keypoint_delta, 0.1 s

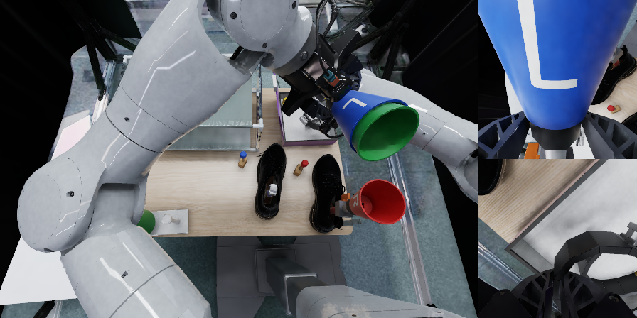R 325 707 379, 15 97 18, -76 0 66, 6. L 188 349 231, 71 70 -4, -61 58 -53, 45. Camera 792, 0 95 32, 100 0 0

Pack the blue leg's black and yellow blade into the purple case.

R500504502494500501504500493 L500500500528474524472526476
